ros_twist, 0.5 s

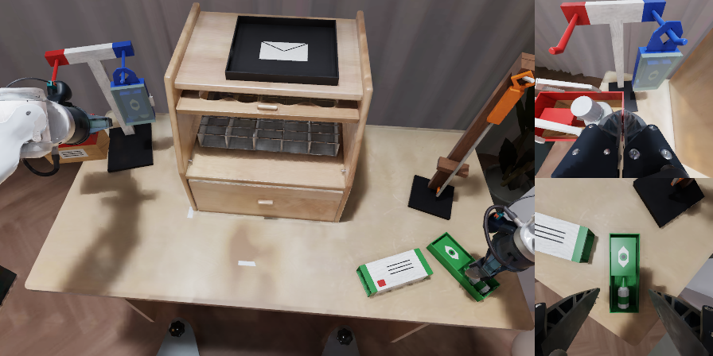R 377 -510 70, 12 9 -99, 58 -82 0, 76. L 586 382 249, 65 9 -75, 16 -99 1, 2. Camera 83 -40 821, 56 3 -83, 5 -100 0

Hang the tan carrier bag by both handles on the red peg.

right_twist: {linear: {x: 0.000, y: 0.000, z: 0.000}, angular: {x: 0.00, y: 0.00, z: 0.00}}
right_gripper: {position: 0.076}
left_twist: {linear: {x: 0.014, y: 0.011, z: 0.025}, angular: {x: 0.00, y: 0.08, z: 0.22}}
left_gripper: {position: 0.000}
